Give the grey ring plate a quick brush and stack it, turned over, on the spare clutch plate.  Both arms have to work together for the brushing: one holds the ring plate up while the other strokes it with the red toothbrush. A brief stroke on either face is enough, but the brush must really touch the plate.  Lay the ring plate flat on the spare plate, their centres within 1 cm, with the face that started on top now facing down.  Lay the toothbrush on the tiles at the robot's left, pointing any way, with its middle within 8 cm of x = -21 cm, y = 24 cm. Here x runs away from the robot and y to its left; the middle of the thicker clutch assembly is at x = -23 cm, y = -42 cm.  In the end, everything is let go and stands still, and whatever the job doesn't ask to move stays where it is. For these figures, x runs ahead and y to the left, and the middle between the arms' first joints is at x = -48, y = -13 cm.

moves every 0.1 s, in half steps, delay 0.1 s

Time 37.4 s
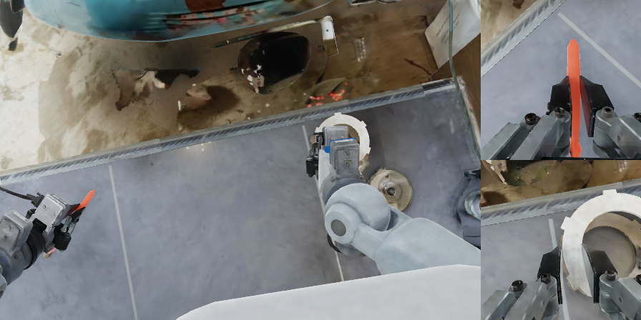C578 R539788323494582557600501510019e608690227 L425789290531582548584500445010e383652207

hold
R498530500 L500528500
R496560500 L500554500
R497552494 L500546498
R503528494 L491522505
R500514502 L491510509
R498508502 L497506508
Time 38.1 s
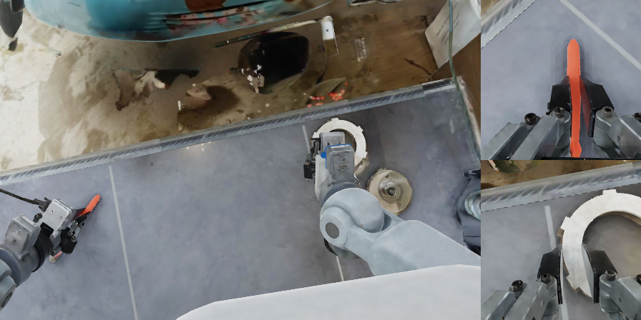C578 R539797323494582557600500510019e605692228 L425797289531582547584500445010e385658208

R498504500 L500502504
R498500500500498500515 L498500504500500500523
R498500500500498500515 L498498504500500500523
R498500500500500500513 L498498504500500500518
R500500500500500500505 L497498506500500500506
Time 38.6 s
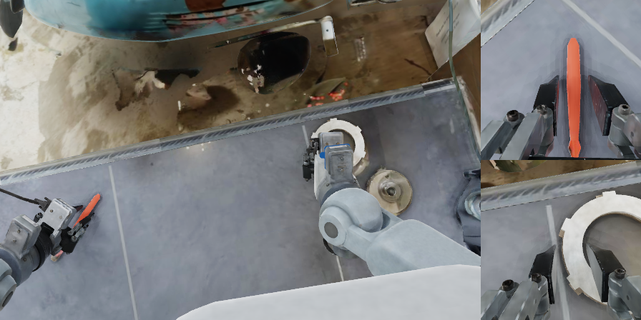C578 R539797323494582557599500510030e605692229 L425798290531582548584500445029e386659208

L497498506
L497498506
L500498504
R500472500 L500468504
R500442500 L500438504
R498408500 L498404504
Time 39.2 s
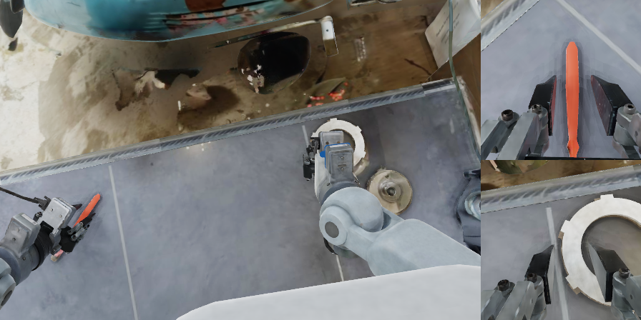C578 R539794323494582557599500510033e606691228 L425795290531582547584499445032e385656208

R496390500 L504390504
R494426501 L510426505
R492470501e501498488 L512472505
R499500494e495502489 L506498497
R500502496
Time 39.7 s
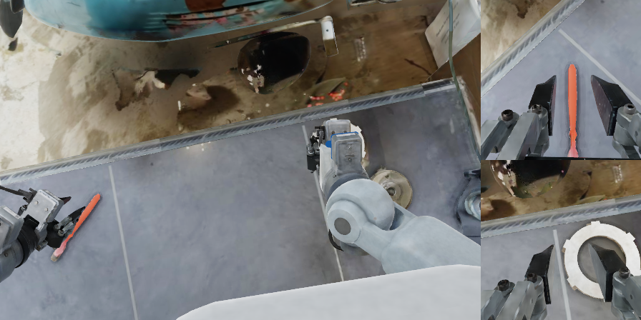C578 R539778323494582557599500510033e611689226 L425779291531582548584500445032e379643206

hold
hold
hold
hold
hold
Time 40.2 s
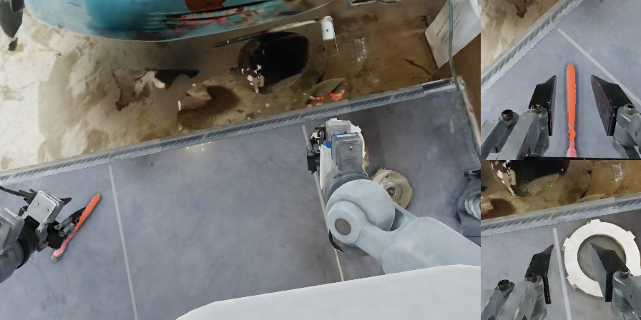C578 R539779323494582557599500510033e611689225 L425779290532582548584499445032e379643206

hold
hold
hold
hold
hold
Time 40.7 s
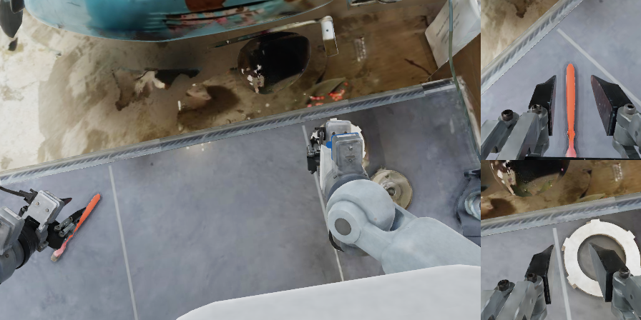C578 R539779323494582557599500510033e611689225 L426779290532582548584499445032e379643206

hold
hold
hold
hold
hold
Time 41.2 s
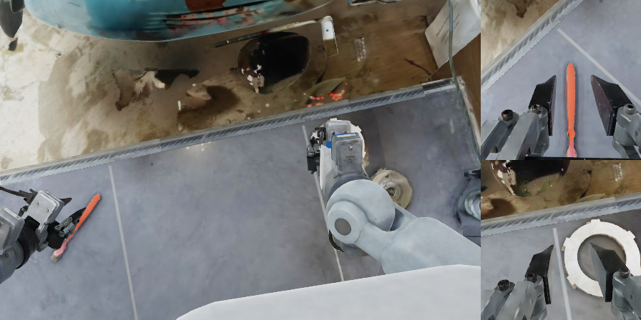C578 R539779323494582557599500510033e611689225 L425779290532582548584499445032e379643206

done
